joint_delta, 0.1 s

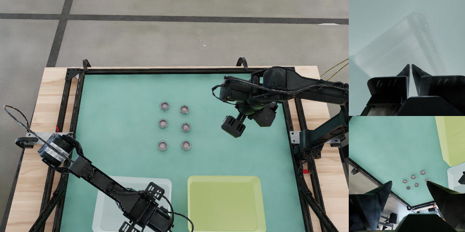R joints -10 86 90 -81 6 -157, 65 -170 227, 14 20 -97, -84 54 -2, 79. L joints -33 124 89 -57 1 -1, -216 131 14, 1 2 -100, -85 53 1, 5. Camera -300 12 1017, 41 1 -91, 0 -100 -1

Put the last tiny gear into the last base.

R500500500500500500501 L501499507488499501495
